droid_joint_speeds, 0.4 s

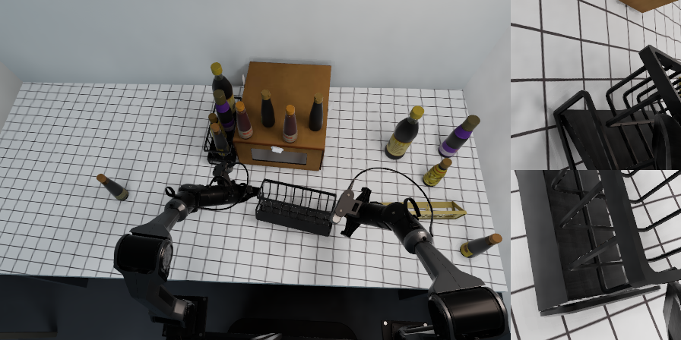R joints 16 91 -47 58 31 -101, 323 -121 100, 35 51 -79, 91 -40 14, 0. L joints -6 102 -48 -85 47 57, 358 129 107, 36 -73 -58, -7 -64 76, 0. Camera -6 2 1029, 42 13 -90, 11 -99 -10

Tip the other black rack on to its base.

[0.11, -0.12, 0.24, 0.18, -0.15, -0.13, 1.00, 0.02, -0.09, 0.26, -0.15, 0.01, 0.27, 1.00]
